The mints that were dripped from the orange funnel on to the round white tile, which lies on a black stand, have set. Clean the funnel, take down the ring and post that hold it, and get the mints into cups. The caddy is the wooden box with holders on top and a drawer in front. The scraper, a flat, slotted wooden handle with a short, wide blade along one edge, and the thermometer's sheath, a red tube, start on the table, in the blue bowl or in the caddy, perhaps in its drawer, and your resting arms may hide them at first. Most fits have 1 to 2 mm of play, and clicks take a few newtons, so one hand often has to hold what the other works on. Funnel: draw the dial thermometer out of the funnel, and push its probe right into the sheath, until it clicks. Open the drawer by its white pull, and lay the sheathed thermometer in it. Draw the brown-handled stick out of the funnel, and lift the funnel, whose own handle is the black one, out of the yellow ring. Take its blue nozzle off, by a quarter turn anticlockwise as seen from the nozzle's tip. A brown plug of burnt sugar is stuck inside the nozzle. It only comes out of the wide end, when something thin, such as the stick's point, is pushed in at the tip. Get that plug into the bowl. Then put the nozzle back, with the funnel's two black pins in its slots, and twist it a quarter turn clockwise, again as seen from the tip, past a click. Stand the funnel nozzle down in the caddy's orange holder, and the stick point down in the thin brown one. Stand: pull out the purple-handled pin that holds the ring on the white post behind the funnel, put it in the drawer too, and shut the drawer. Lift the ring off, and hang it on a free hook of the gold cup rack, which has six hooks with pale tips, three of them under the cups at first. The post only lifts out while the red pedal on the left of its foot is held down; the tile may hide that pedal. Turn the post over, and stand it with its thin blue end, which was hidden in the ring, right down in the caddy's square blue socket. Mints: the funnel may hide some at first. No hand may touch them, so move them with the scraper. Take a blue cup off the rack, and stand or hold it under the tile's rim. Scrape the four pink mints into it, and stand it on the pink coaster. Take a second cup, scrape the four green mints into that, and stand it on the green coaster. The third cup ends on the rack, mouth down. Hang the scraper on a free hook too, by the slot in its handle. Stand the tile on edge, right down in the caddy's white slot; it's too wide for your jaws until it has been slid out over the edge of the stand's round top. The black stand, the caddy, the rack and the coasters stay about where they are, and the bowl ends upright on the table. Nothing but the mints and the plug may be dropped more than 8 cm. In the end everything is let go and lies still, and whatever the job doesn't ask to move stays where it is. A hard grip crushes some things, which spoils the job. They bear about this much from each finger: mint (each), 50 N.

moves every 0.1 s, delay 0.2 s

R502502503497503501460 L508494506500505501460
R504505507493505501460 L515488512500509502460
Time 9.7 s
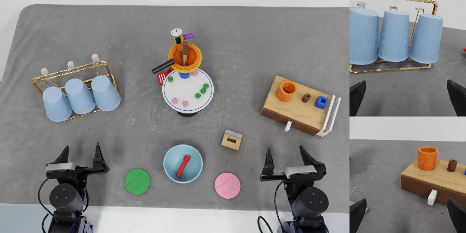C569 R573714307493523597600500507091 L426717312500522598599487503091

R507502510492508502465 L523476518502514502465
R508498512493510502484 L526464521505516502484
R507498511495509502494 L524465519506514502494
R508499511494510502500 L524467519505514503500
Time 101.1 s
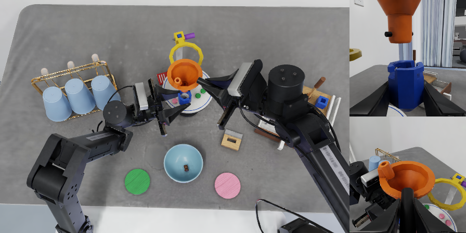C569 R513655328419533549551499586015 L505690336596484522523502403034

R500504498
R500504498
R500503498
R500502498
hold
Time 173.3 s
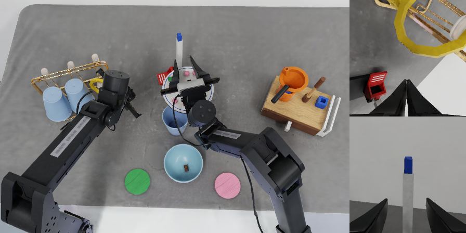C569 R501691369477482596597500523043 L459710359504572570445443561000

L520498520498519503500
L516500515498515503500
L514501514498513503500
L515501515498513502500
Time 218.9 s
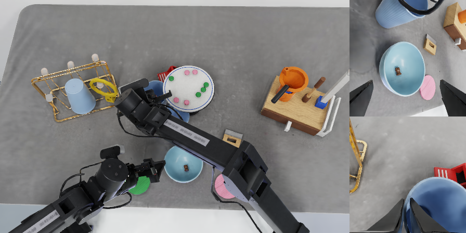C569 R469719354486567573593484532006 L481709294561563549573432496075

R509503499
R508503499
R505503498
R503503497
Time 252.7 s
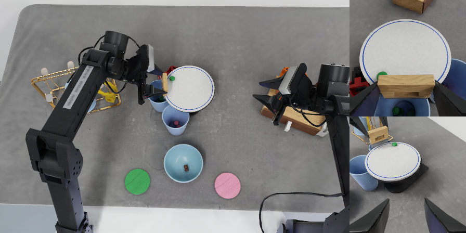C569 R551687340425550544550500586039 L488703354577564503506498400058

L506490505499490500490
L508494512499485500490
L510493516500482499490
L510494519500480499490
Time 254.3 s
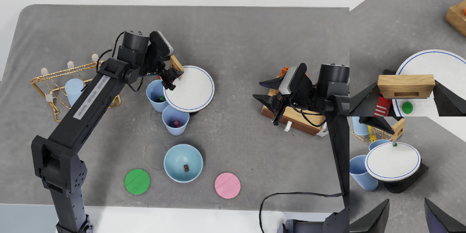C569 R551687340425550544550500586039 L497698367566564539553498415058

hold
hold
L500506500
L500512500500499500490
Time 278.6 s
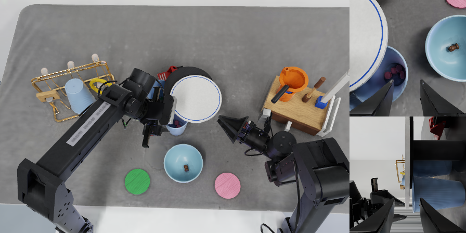C569 R528712330416499554499600501028 L490713324551586498480509402029

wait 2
L504506501500501499500
L509513502
L513518502
L515521502500501498500
L512518502
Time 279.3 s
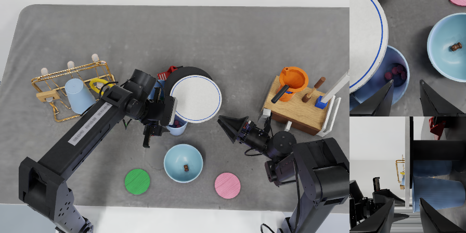C569 R528712330416499554499600501028 L491715325551586498479510403029

L511515502
L507509501
L504505500
L502502500499499500472
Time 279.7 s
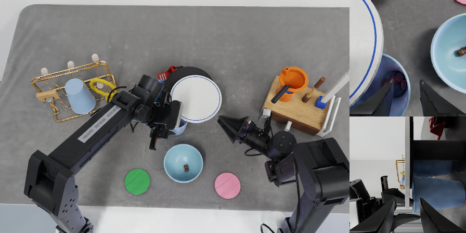C569 R528712330416499554499600501028 L495721325552585498478511403029

L502502500499499500472
L502502500499499500486
L501503500
L500502500
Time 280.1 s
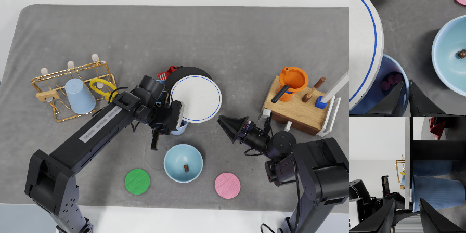C569 R528712330416499554499600501028 L496722325553585498479511403005

L500502499
L497502495
L495501490
L492501483
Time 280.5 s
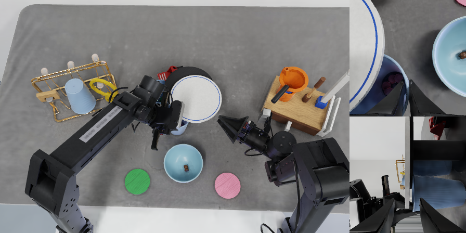C569 R528712330416499554499600501028 L496722325553585499479512403005

L489500478
L491500484
L494494490
L495489491
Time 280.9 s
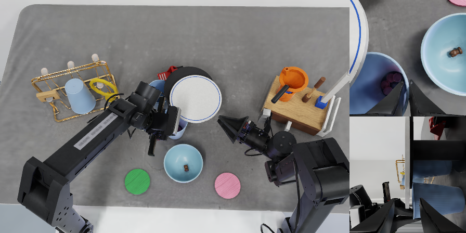C569 R528712330416499554499600501028 L494722320554584499480512403005

L495481492
L498474496
L500479500
L500488501
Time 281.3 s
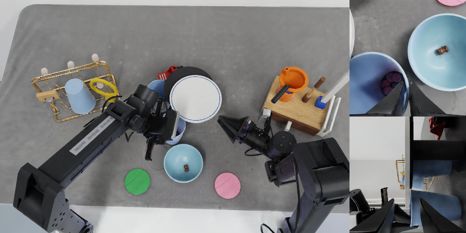C569 R528712330416499554499600501028 L492719317551586496479508403005

L501493501
L502492502
L502492502
L502492502
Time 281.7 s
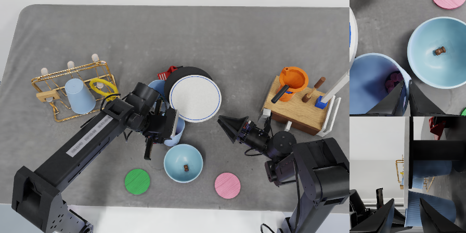C569 R528712330416499554499600501028 L491717316551586496479508402004

L502493502
L501495502
L501497502
L501498501
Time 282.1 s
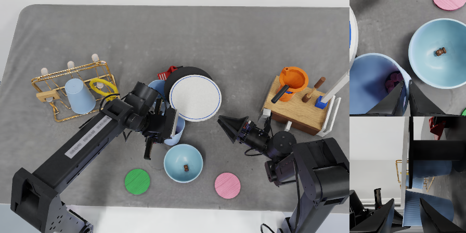C569 R528712330416499554499600501028 L492716316552586497479509403004

hold
hold
hold
hold
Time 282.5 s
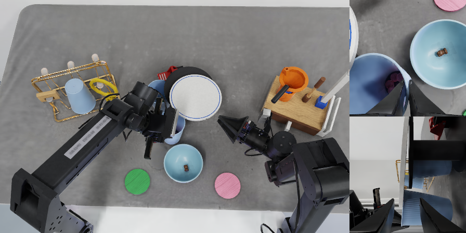C569 R528712330416499554499600501028 L492715317552585498480510403004

R502500502500497499500 L506490494500503500497
R504500505500495499500 L512479489500505500497
R505500505501495499500 L517474482500507500497
R504501503501495500500 L518476477500508500497
R503501503501496500500 L518477476500507501497
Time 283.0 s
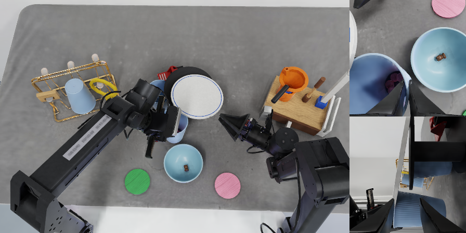C569 R529712331414499551500600501028 L495710316553585497476512404004

R501499501 L520483474500508501497
L522490473500509502497
L520496474499508503497
L519503478499507503497
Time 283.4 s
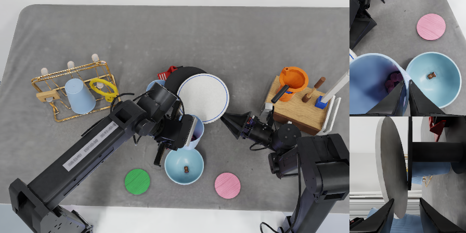C569 R530712332412499548500600501028 L504700306554584492464515408004

R500498500 L516509481500506503497
L517513481501506503497
L519515481501506502497
L521519479500507503497
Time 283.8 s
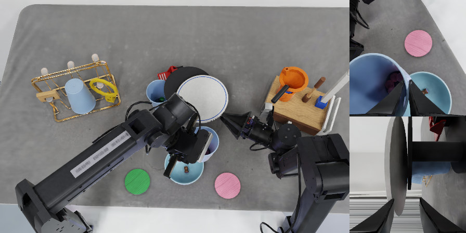C569 R530712332412499548500600501028 L512698297554583487454516413004

L523520477501508503497
L524520477501508503497
L514515487501504503497
L512517489501504502497
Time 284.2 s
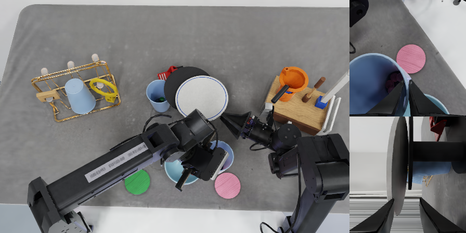C569 R530712332412499547500600502028 L521703288552584481444517419004

L512518489502504502497
L513521487501505503497
L511519488501504503497
L508516492501503503497
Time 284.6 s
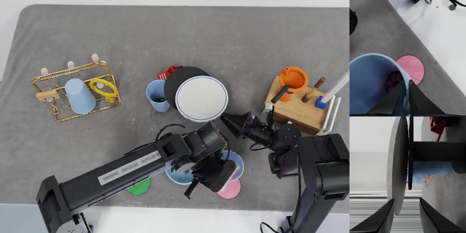C569 R530712332412499547500600502028 L527707282551584479438518423004

L504516497
L501517499
L500517500
L500516499
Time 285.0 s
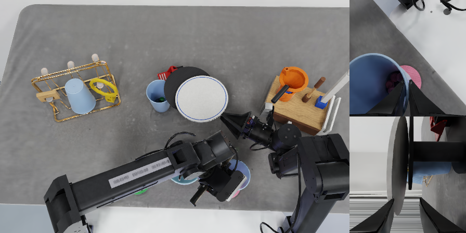C569 R530712332412499547500600502028 L530710278550584477435518426004

L500516499501500502497
L500516499
L500514500
L499511500500500503497
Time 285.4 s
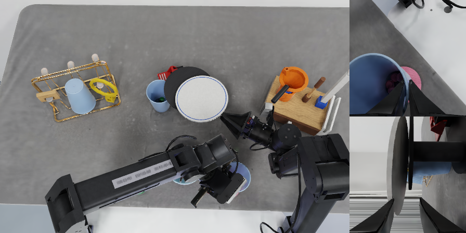C569 R530712332412499547500600502028 L531714277550584477434519427004

L498509501500500503497
L497509501500500503497
L497508501500499503497
L497508500500499503497
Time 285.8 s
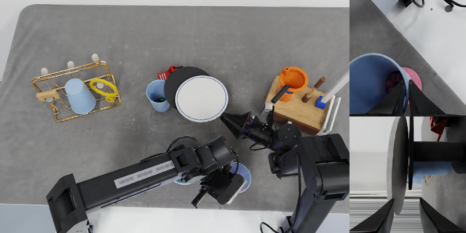C569 R530712332412499547500600502028 L532715277550583477434519427004

L497506500
L498504500
L499503500
hold
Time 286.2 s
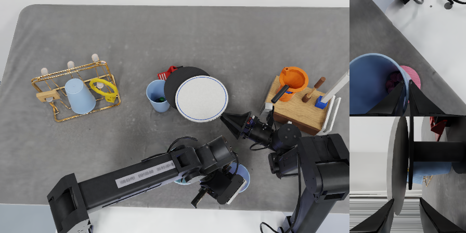C569 R530712332412499547500600502028 L531716278549584477434518427004

hold
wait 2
R500504500499500499500 L499505500500500498497
R500507500 L498509499500500496497
R500511500499500498500 L500508500500500496497
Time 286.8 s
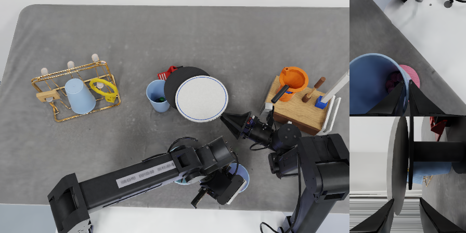C569 R530712332412499547500600502028 L531717277548585477434517427004

R500513500499500497500 L503503501500500496497
R502512499 L502502501
R505511498498499498500 L501502500
R508505496499500499500 L501502500500500500521
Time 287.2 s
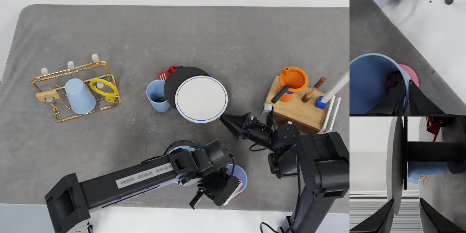C569 R530715332412500547501600502028 L530720277550583477435519427004

R509500495499501500500 L501502500500500500521
R507498496500502501500 L500502500500500500515
R505496498
R504495499499502501500
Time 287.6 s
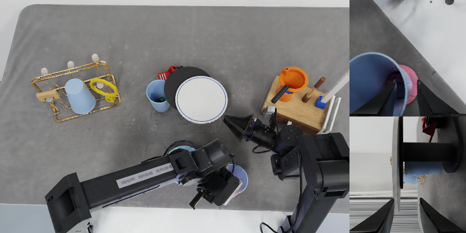C569 R533715331412501548502600501028 L530721277551583477435519427023

R503495499499503502500
R503497499498503502500
R503497500498503501500
R502499500
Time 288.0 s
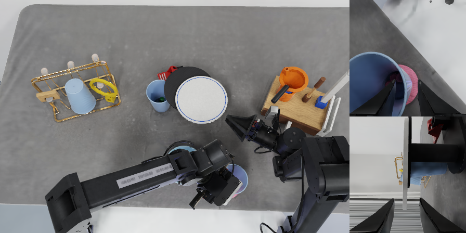C569 R534712331413499550500600503028 L530721277551583477435520427024

R501503501
R501505501
R501504500
R501504500
